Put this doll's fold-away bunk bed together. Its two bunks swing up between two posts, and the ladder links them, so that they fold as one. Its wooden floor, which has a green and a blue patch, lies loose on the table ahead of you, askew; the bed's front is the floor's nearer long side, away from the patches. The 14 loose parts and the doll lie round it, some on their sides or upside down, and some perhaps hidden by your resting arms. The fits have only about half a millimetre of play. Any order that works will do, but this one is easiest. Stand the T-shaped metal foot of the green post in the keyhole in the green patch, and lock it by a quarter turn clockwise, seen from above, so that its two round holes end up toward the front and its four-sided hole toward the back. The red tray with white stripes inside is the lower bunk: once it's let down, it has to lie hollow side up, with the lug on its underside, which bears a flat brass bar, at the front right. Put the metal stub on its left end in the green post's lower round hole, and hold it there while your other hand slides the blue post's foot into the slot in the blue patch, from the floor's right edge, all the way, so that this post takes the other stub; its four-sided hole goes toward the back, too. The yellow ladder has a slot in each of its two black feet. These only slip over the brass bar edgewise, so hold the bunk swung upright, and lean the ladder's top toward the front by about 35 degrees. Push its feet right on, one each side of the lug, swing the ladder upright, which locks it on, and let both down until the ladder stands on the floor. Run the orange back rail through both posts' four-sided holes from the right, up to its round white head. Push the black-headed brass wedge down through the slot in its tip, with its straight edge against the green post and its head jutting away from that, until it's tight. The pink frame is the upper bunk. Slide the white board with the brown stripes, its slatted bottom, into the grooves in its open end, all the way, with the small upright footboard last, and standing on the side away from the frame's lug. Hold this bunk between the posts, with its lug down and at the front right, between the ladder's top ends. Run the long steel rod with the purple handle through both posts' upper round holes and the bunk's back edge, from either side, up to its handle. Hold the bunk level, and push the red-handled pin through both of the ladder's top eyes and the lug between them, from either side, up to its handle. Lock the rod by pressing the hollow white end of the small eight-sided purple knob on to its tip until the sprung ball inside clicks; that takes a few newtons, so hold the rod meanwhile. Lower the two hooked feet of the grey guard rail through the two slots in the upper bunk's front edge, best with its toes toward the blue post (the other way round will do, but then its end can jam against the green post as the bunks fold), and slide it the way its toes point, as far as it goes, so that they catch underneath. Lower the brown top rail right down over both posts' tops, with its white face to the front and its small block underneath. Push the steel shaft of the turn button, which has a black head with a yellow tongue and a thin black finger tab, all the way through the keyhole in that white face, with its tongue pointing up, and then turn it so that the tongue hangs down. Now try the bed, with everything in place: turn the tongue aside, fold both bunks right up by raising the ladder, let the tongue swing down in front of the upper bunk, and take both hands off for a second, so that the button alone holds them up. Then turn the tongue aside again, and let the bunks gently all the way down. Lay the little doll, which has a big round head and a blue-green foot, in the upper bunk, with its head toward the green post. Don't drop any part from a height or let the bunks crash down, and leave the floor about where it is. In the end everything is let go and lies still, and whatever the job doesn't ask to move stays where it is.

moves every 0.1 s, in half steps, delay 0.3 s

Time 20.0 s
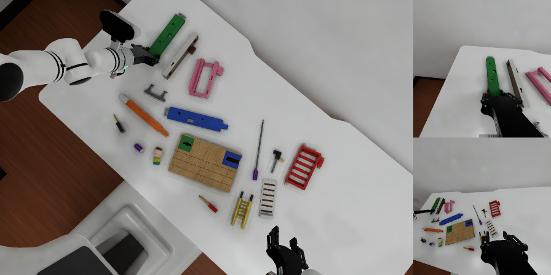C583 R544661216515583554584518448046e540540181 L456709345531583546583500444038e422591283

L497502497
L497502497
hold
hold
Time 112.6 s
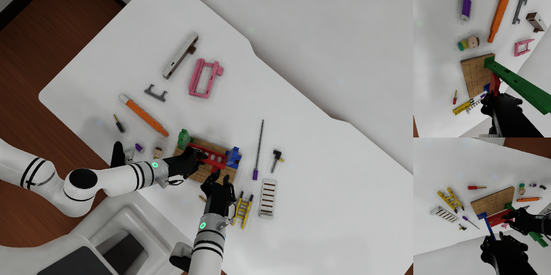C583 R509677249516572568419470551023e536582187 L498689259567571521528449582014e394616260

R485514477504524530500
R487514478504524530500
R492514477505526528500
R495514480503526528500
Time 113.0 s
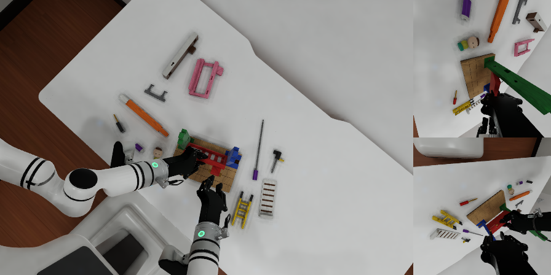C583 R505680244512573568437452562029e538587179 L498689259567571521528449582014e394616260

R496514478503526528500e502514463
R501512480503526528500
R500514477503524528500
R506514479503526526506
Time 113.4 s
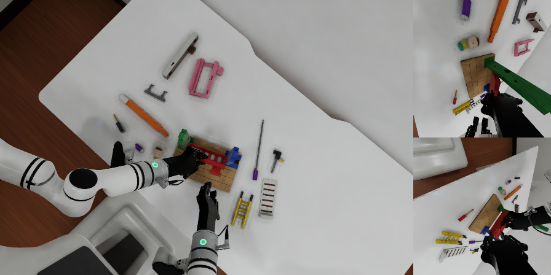C583 R503683240509573568462439570029e538592169 L498689259567571521528449582014e394616260

R508516477501526525506
R510512480501526525505
R509510484501522521500
R508508486502516517500
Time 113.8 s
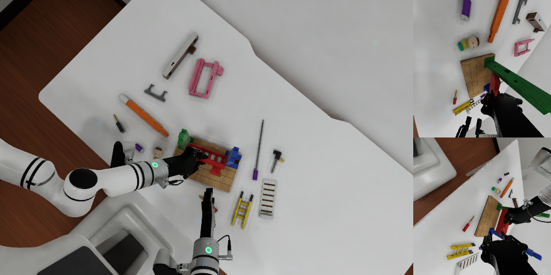C583 R503686236506573568489433573033e538595160 L498689259567571521528449582014e394616260

R507506489502514515500
R509508488501514513500
R509506490501516513500
R509506490501514513500
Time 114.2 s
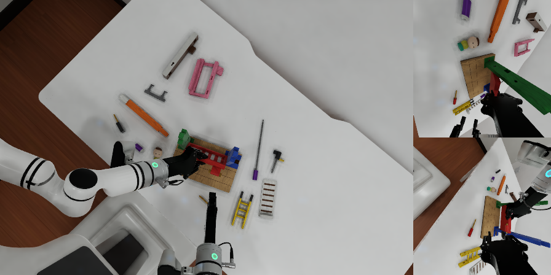C583 R504688232505573568510432573036e537596152 L498689259567571521528449582014e394616260

R505504495500506506500
R505500497
hold
hold
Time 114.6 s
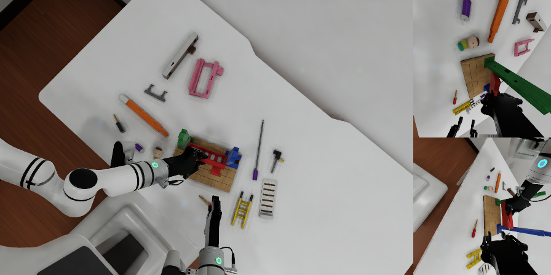C583 R505689230505573568523433571036e537597148 L498689259567571521528449582014e394616260

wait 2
R504504493501512511500
R511510484502524523500
R515516475501528525505
R517516476499528525505
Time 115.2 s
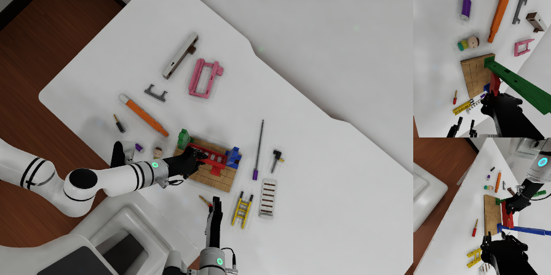C583 R505689230505573568526434570036e536597147 L498689259567571521528449582014e394616260

R515514475499528525500
R517512476502530523500
R516514473502530523500
R513516475501528525500e480504466
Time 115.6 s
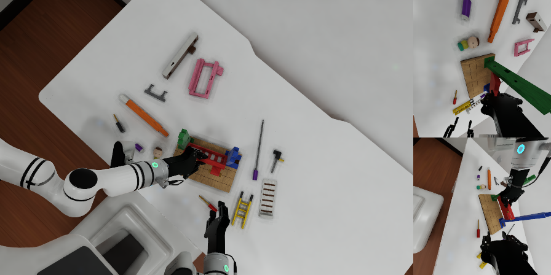C583 R508691226504573568551440562040e533598138 L498689259567571521528449582014e394616260

R515514475502528523500e481502470
R516512478501528521500
R515512477502530521505
R515510477502532521505
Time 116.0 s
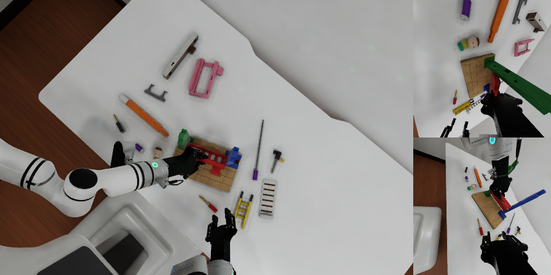C583 R511693222506573568574451546040e529599130 L498689259567571521528449582014e394616260

R511512474502532523505
R512510478504532524500
R513512476505530520500
R510512478505532520500
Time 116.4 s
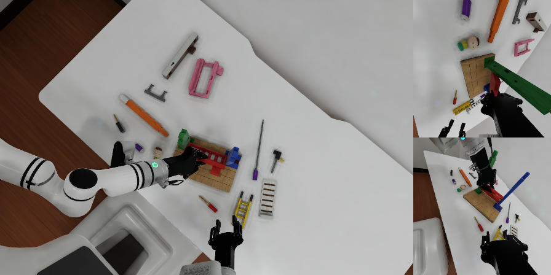C583 R514695217509573568589463527045e523600123 L498689259567571521528449582014e394616260

R510512478504532522500
R512510480505532520500
R513512481507532521500
R511512482507532521500
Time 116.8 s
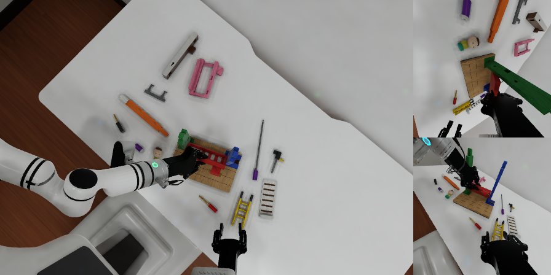C583 R518697213514572568597478503047e514602117 L498689259567571521528449582014e394616260

R512518487507530519505e455516496
R511520497507526519505
R509518498504514509500
R505512505501506504500e479514507
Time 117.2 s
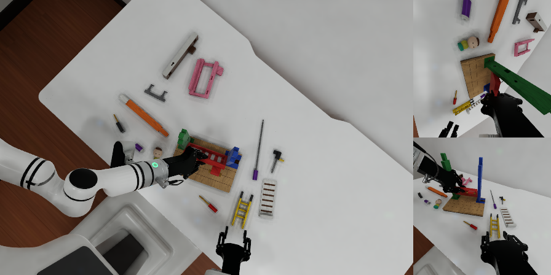C583 R521699210520571568598493479048e504604113 L498689259567571521528449582014e394616260

R500512508
R501510513
R503510513
R503510513
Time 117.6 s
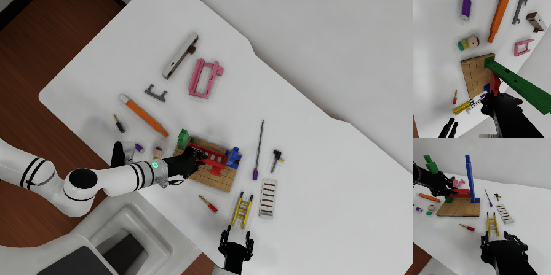C583 R523702210522571567596499471051e499607114 L498689259567571521528449582014e394616260

R502508509
R500502506
hold
hold
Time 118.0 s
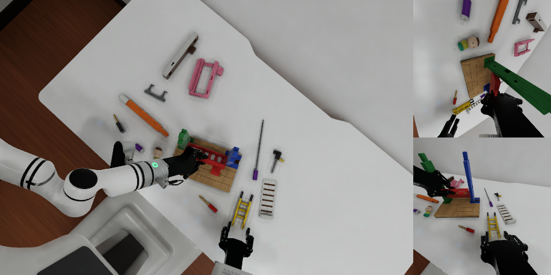C583 R524704212522571567595500470051e499609117 L498689259567571521528449582014e394616260

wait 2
R500510508
R502516515
R502512515
R503508513502500501495
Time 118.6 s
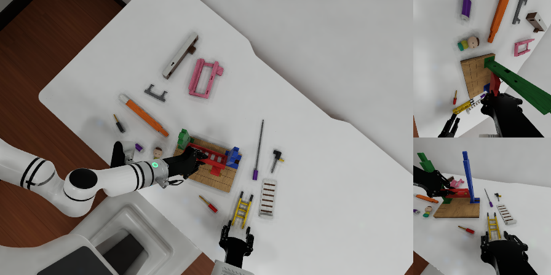C583 R524705212522571567595500470051e499610117 L498689259567571521528449582014e394616260

R503510511502500501495
R501512511
R498508506
R502506507
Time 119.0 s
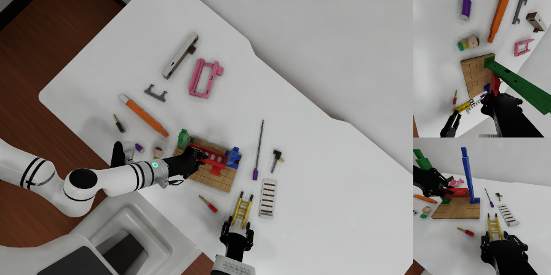C583 R524707215521570568595500470049e498612120 L498689259567571521528449582014e394616260

R504508507
R504506507
R501504504
R501504504
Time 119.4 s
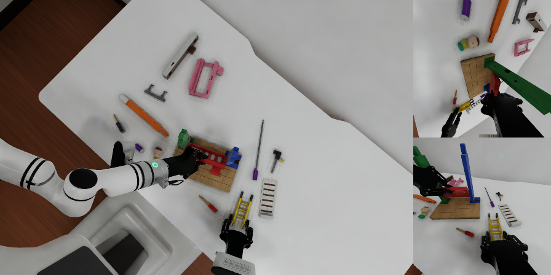C583 R525709216521570568595500470047e496614122 L498689259567571521528449582014e394616260

R501502502500500500492
R502500501500500500492
hold
hold
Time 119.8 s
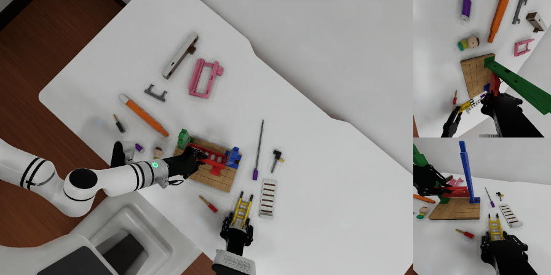C583 R525710218521570568595500470045e496614123 L498689259567571521528449582014e394616260

hold
hold
R500502500500500500461
R500502500500500500461
R500500500500500500466
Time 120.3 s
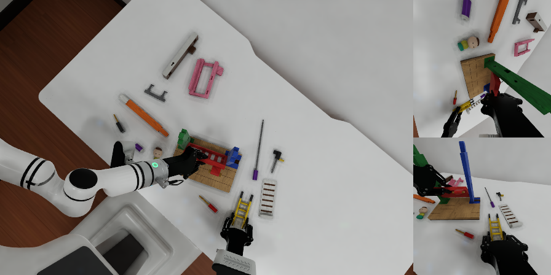C583 R525710218521570568595500470040e496614123 L498689259567571521528449582014e394616260

R501500498500500500465
R501500498500500500465
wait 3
R500478500
R500454500
R494424507494498498490
R486408507489500501490
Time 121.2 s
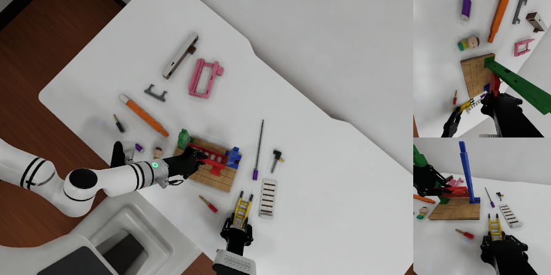C583 R525709217521570568595501470036e498613123 L498689259567571521528449582014e394616260

R460412518478498504490
R435428526469502508490
R411428538467500514490
R405430538467498514490e535518663
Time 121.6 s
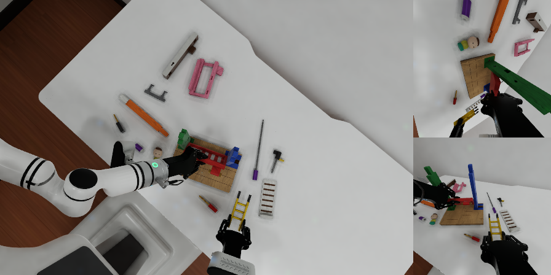C583 R520695218520575563595500469036e517605125 L498689259567571521528449582014e394616260

R414438541474498512490e511514658
R427450540479496509490
R459474530488496505490
R484494522
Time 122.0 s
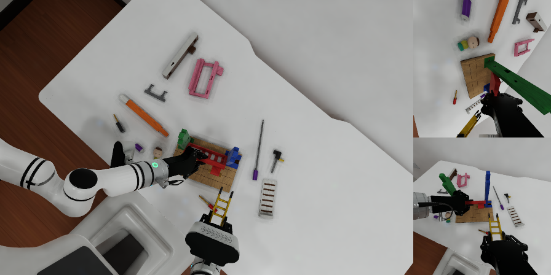C583 R505682223515590541594500466036e529605149 L498689259567571521528449582014e394616260

R501504513
R500504515
R500504516498500501490
R499500512
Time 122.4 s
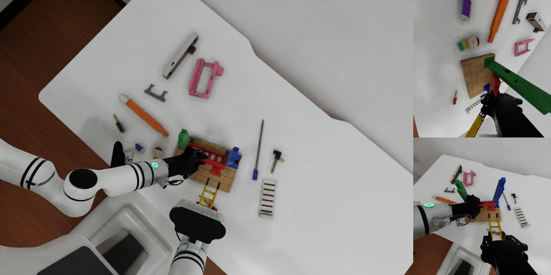C583 R499677228512593535595500468036e528606165 L498689259567571521528449582014e394616260

R496498507
hold
hold
hold
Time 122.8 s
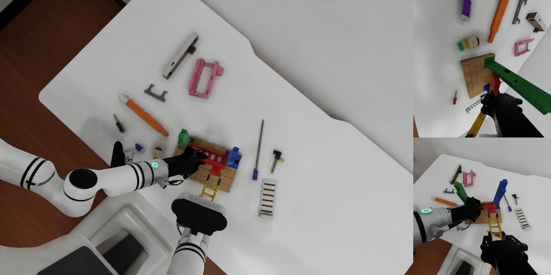C583 R499678231511594533595500467036e527606167 L498689259567571521528449582014e394616260

R499500502
R501500502
R501502504501498502490
R502502507
R505502504
R503502503
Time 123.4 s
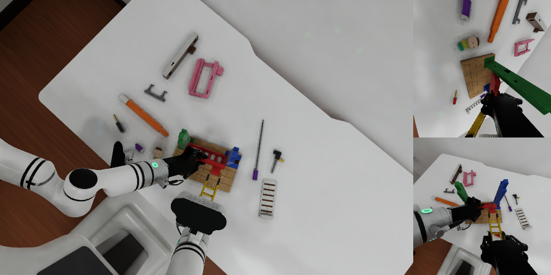C583 R499678231511594534595501468036e527606167 L498689259567571521528449582014e394616260

hold
hold
hold
hold
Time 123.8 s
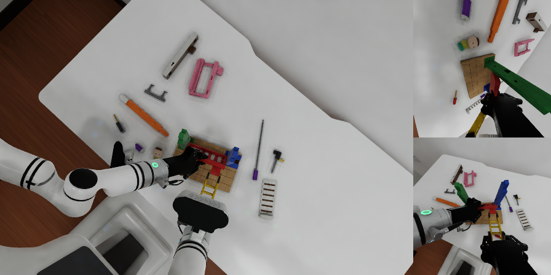C583 R499678232510594534595501468036e528606167 L498689259567571521528449582014e394616260

hold
hold
hold
hold
R501500498499500502490
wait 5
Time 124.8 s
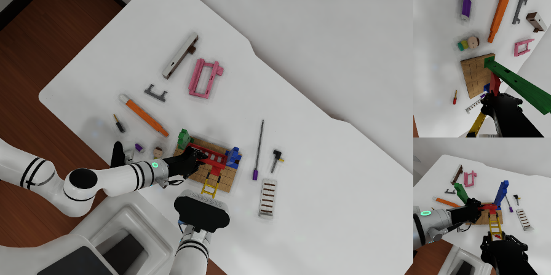C583 R499678232509594534595502468036e528605167 L498689259567571521528449582014e394616260

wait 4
R501500502
R501500502498500501490
R501500502
R503502505
R501502504
R501502504
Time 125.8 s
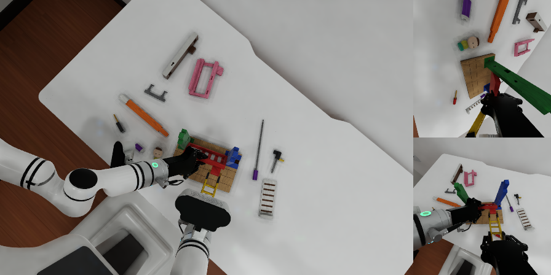C583 R499678232508594533595503468036e528605167 L498689259567571521528449582014e394616260

R499502504
R501502504
R500502506
R500502506
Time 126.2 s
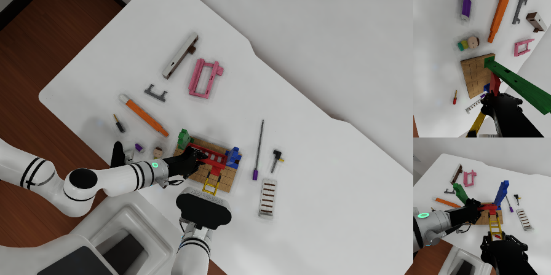C583 R500679232509594533595502468036e528605167 L498689259567571521528449582014e394616260

R502504507
R502504509
R502504507
R502502507
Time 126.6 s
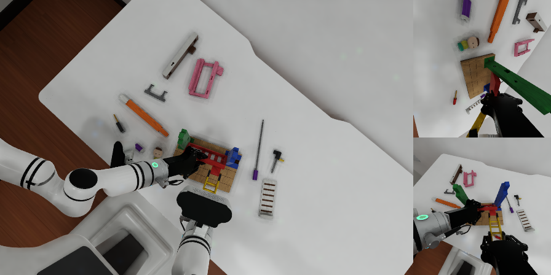C583 R500679233509594533595502468036e528605168 L498689259567571521528449582014e394616260

R501502504
hold
hold
hold
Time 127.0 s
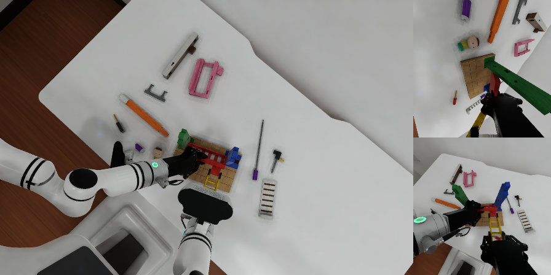C583 R500680234509594533595502468036e528605168 L498689259567571521528449582014e394616260

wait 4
R501500502
R501502504
R502504509
R503504511
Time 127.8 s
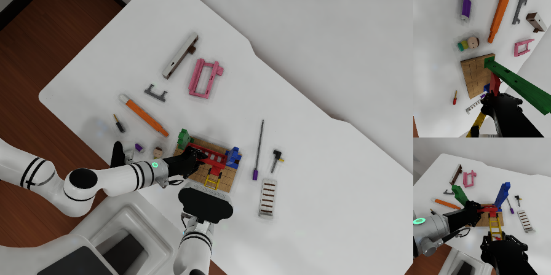C583 R500680235509594533595502468036e528605169 L498689259567571521528449582014e394616260

R502502509
R500500506
hold
hold
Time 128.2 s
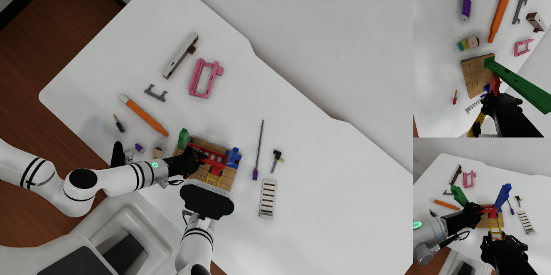C583 R501681236509594533595502468036e528605169 L498689259567571521528449582014e394616260

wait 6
L500500500499500502514
L500500500499500502507
hold
L497504503
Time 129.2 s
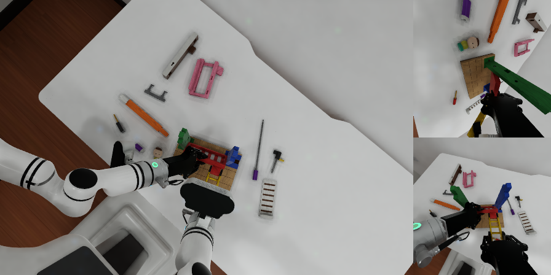C583 R501681236509594532595502468036e528605170 L498689259567571521528450582015e394616260

L497502503
hold
hold
L486486492496508499505
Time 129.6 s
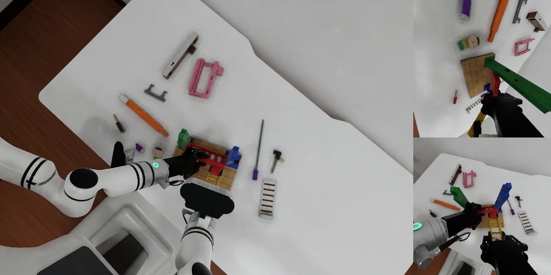C583 R501681236509594532595502468036e528605170 L499689259567571521528450582021e395616261

L473470486494516500505
L455450482497522497500
L447434475498526491500
L444428470500524485500
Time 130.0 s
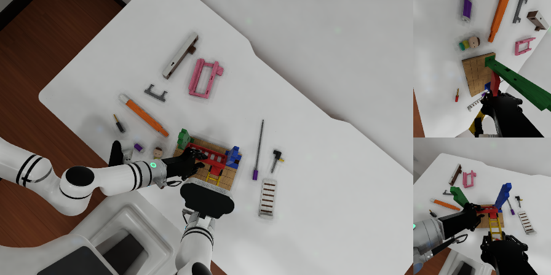C583 R501681236509594532595502468036e528605170 L497687257568572517531452582023e392614263

L450422472505522481500
L459426483502516494500
L464434496496510507500
L480484521501492511500
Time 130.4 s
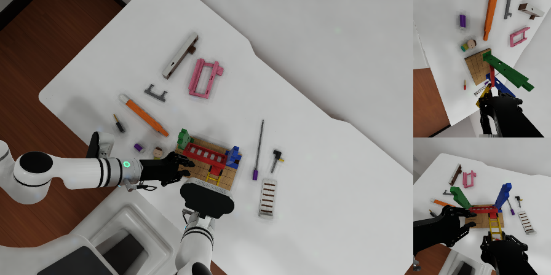C583 R501681236509594532595502468036e528605170 L488672251576565503541448575025e380604272

L489536534503478511500e514528485
L493538517500480508500e512532478
L497532510501486504500
L497532512501486502500
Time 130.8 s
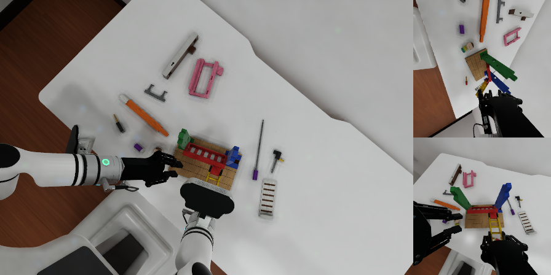C583 R501681236509594532595502468036e528605170 L482665253574567503542450575025e376597276

L495534511501486504500
L496528507499488504500
L497520503499490502500
L497516503499492502500
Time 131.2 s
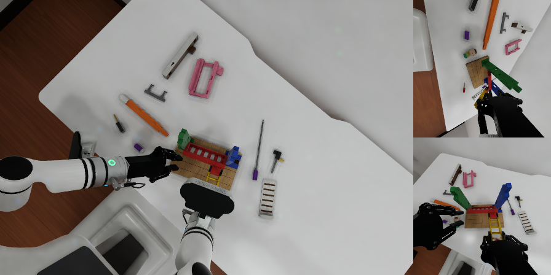C583 R501681236509594532595502468036e528605170 L482672256571570513535450579025e377603271

L498516501499494502500
L496514505502494501500
L496516505500494500500
L497518503499492502500
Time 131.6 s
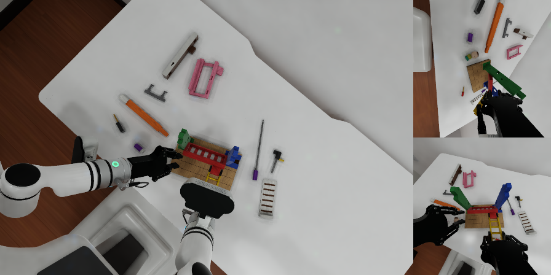C583 R501681236509594532595502468036e528605170 L482675258569571517531450581025e378607267

L498510501
L499504498
hold
hold
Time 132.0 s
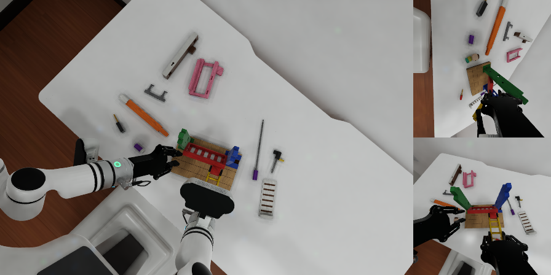C583 R501681236509594532595502468036e528605170 L481678259568571521528449581025e378609264

hold
R499502498498500501508
R497506495493500502500
R498512493484500506500
R496516491479500507500
R497522495475500508500
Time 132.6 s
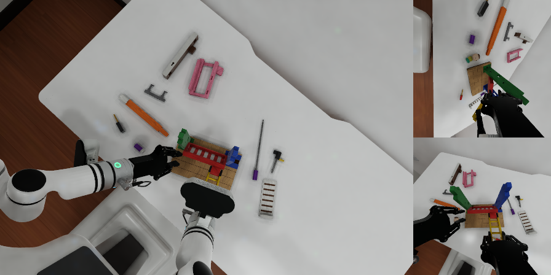C583 R501681236508595531595503468036e528605171 L481678259567571521528449582025e378610264

R499528498471500509500
R500528506473500509500
R500526508475500510500
R501520513479502507500
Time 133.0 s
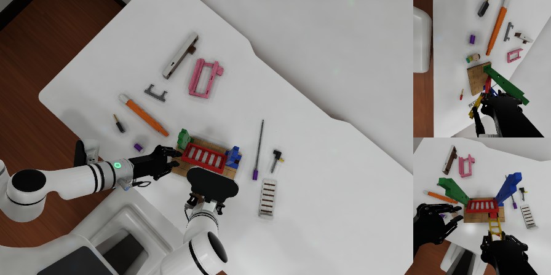C583 R500685234502599515595502468036e527603178 L481678259567571521528449582025e378610264

R502516517482502505500
R504502524491500504500e485472546
R505490526e495470532
R508488531
